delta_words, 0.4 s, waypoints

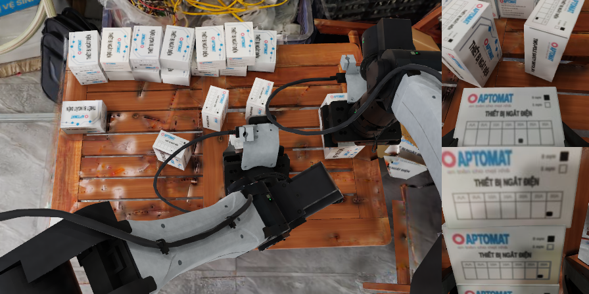R 219 643 242, -1 100 7, 100 0 4, 70. L 44 652 226, -14 59 80, 99 5 14, 51. Camera 703, 0 95 33, 100 0 0

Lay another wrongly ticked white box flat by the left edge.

R left 7 up 34 tipaway 1 ccw 7 tipleft 1 open 1 L right 3 up 71 near 1 tipnear 7 ccw 6 tipright 9 close 41
